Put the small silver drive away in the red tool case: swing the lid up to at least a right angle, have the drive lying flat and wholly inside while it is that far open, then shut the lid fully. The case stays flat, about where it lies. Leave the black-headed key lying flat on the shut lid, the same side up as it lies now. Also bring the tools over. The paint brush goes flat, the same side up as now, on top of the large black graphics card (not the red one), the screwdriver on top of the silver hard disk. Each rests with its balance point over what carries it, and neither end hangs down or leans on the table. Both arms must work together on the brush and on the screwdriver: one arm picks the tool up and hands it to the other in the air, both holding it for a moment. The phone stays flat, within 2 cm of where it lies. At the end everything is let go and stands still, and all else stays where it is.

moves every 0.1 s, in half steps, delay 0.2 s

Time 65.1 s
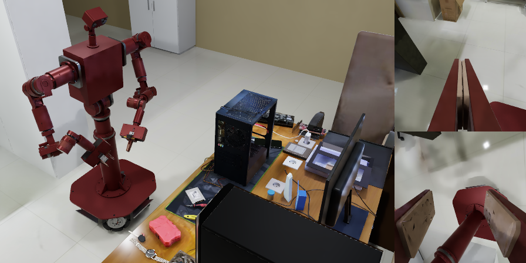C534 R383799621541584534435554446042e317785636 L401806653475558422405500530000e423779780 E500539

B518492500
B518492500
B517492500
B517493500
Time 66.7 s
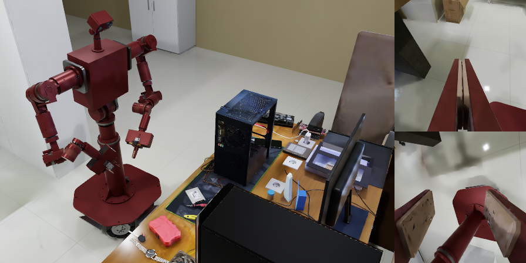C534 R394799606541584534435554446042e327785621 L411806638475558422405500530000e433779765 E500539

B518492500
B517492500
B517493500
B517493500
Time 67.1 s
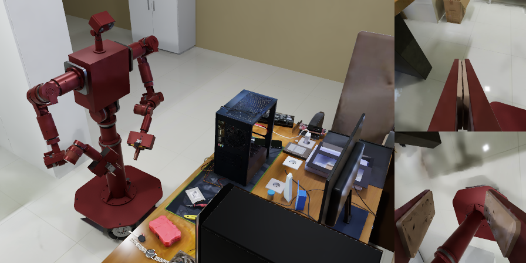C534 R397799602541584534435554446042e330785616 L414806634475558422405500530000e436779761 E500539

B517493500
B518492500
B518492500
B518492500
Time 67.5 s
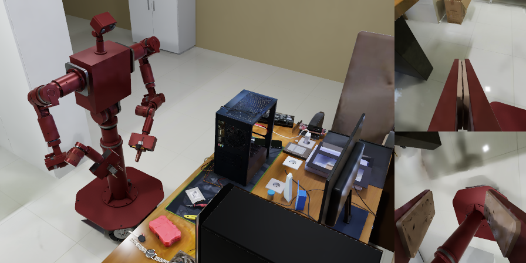C534 R399799598541584534435554446042e333785613 L417806630475558422405500530000e439779757 E500539

B518492500
B517493500
B517493500
B517493500
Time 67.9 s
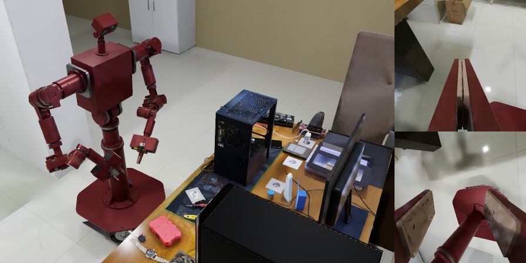C534 R402799594541584534435554446042e336785608 L419806626475558422405500530000e442779753 E500539

B517492500
B518492500
B518492500
B518492500
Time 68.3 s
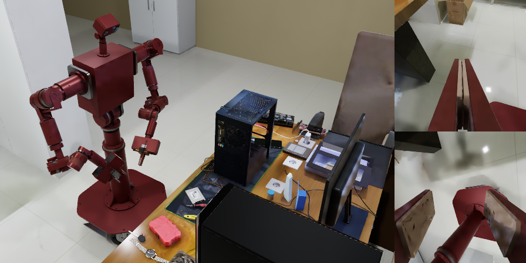C534 R405799590541584534435554446042e338785605 L422806622475558422405500530000e444779749 E500539

B518492500
B517493500
B517493500
B517493500
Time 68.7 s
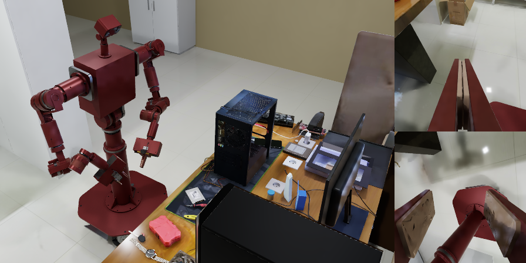C534 R408799586541584534435554446042e341785600 L425806618475558422405500530000e447779745 E500539

B517492500
B518492500
B518492500
B518492500
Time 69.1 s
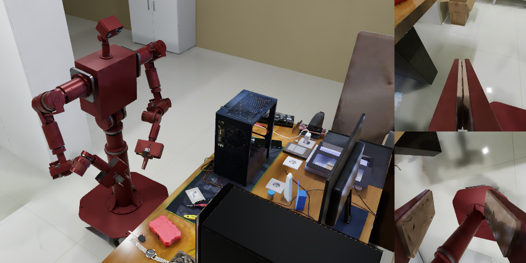C534 R410799582541584534435554446042e344785597 L428806614475558422405500530000e450779741 E500539

B518492500
B517493500
B517493500
B517493500
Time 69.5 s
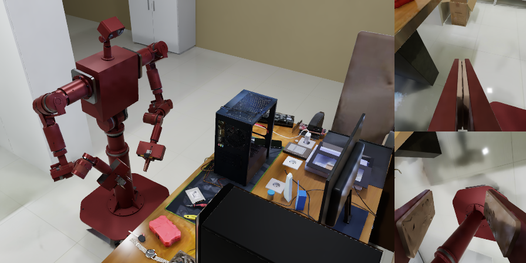C534 R413799578541584534435554446042e347785592 L430806610475558422405500530000e453779737 E500539

B518492500
B518492500
B518492500
B518492500
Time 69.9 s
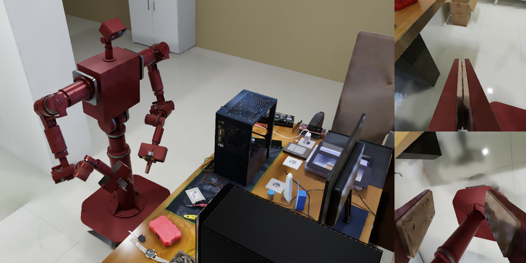C534 R416799574541584534435554446042e350785588 L433806605475558422405500530000e456779732 E500539

B517493500
B517493500
B517493500
B517492500
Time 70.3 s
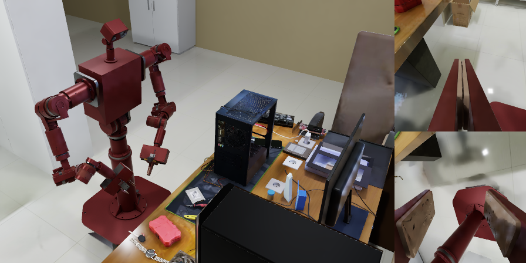C534 R419799570541584534435554446042e352785584 L436806602475558422405500530000e458778729 E500539

B518492500
B518492500
B518492500
B518492500
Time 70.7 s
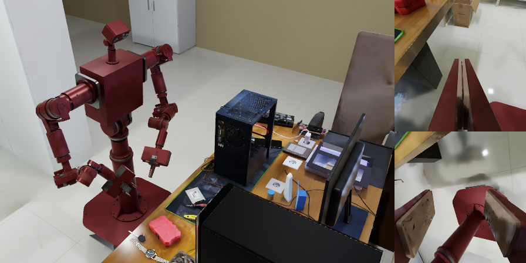C534 R422799566541584534435554446042e355785580 L439806597475558422405500530000e461778724 E500539

B517492500
B517493500
B517493500
B517493500
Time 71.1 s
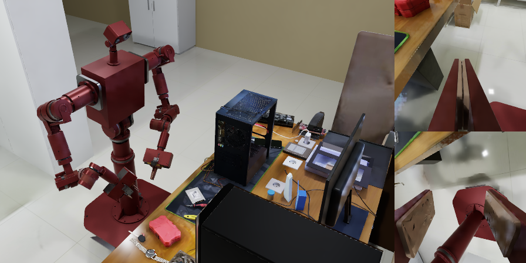C534 R424799562541584534435554446042e358785576 L441806594475558422405500530000e464778721 E500539

B518492500
B518492500
B518492500
B518492500
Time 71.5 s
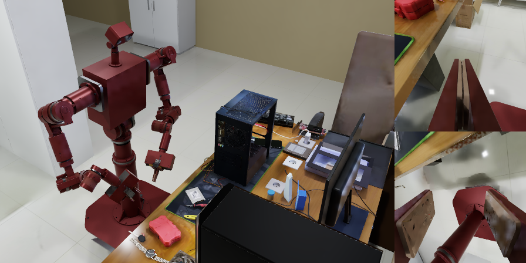C534 R427799558541584534435554446042e360785573 L444806590475558422405500530000e466778717 E500539

B517493500
B517493500
B517493500
B518492500
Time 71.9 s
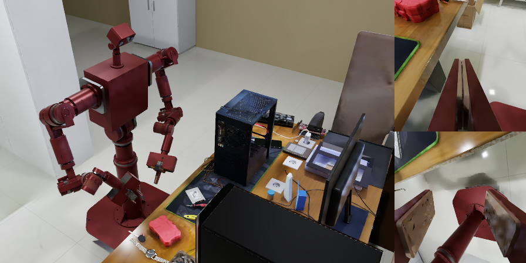C534 R430799554541584534435554446042e363785568 L447806586475558422405500530000e469778713 E500539

B518492500
B518492500
B518492500
B517493500
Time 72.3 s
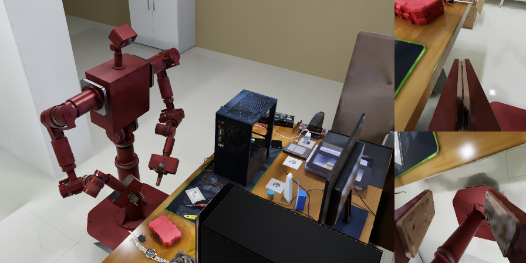C534 R432799550541584534435554446042e366785565 L450806582475558422405500530000e472778709 E500539

B517493500
B517493500
B518492500
B518492500
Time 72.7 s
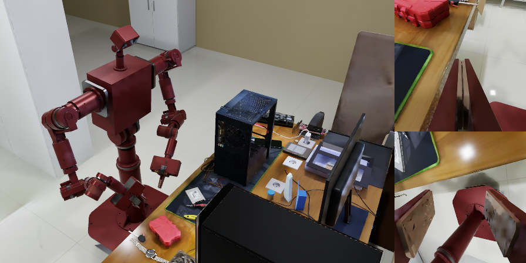C534 R435799546541584534435554446042e369785561 L452806578475558422405500530000e475778705 E500539

B518492500
B518492500
B517492500
B517492500
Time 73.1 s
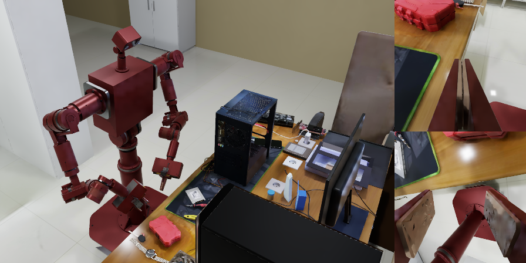C534 R438799542541584534435554446042e371785557 L455806574475558422405500530000e477778701 E500539

B517493500
B518493500
B518493500
B518492500
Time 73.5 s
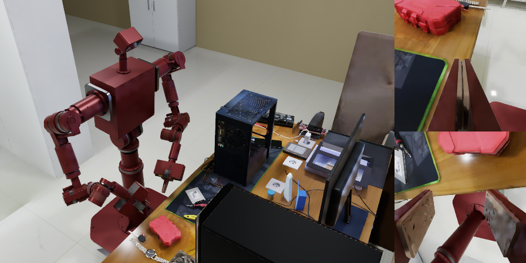C534 R440799538541584534435554446042e374785552 L458806570475558422405500530000e480778697 E500539

B518492500
B517492500
B517492500
B517493500
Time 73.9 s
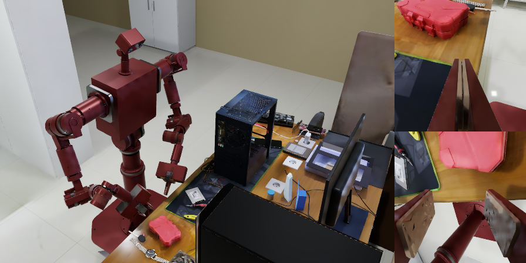C534 R443799534541584534435554446042e377785549 L461806566475558422405500530000e483778693 E500539

B517493500
B518493500
B518492500
B518492500
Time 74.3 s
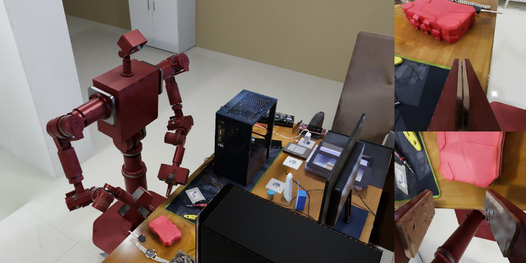C534 R446799530541584534435554446042e380785545 L463806562475558422405500530000e486778689 E500539

B518492500
B517492500
B517492500
B517493500
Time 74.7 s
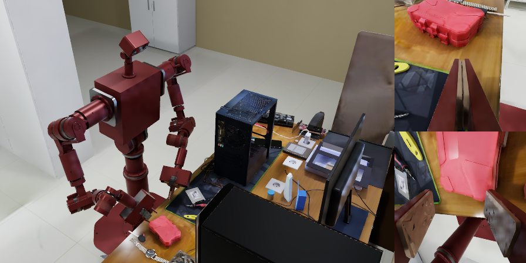C534 R449799526541584534435554446042e382785540 L466806558475558422405500530000e488778685 E500539

B517493500
B518493500
B518492500
B518492500
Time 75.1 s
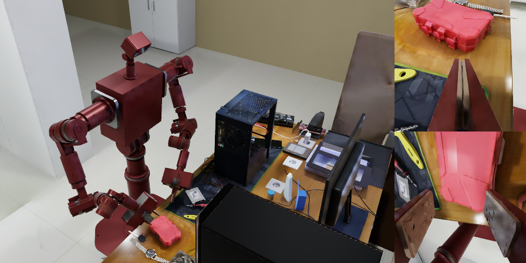C534 R451799522541584534435554446042e385785537 L469806554475558422405500530000e491778681 E500539

B513494500
B508496500
hold
hold
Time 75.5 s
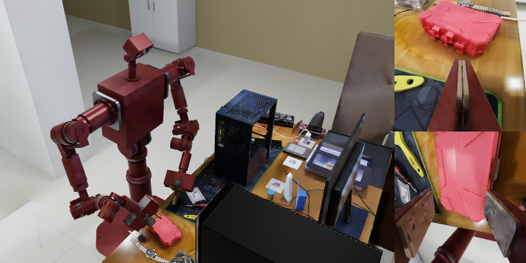C534 R454799518541584534435554446042e387785533 L471806550475558422405500530000e493778677 E500539

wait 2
R496518501 L499512481
R491534501503502501500 L499522462
R489546505 L495530448
R491552508 L495534441e515466447
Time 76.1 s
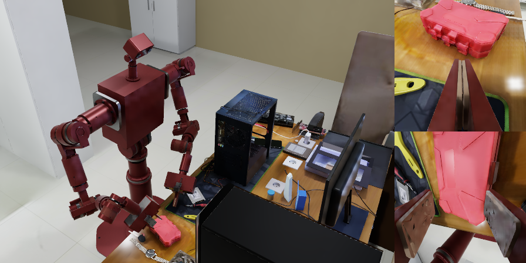C534 R454802518541584534435554446042e386785533 L472808547476558422405500530000e494777674 E500539

R499542510 L493532442e519460445
R508528512 L495528446
R511512509 L487514463
R510504508 L487502480
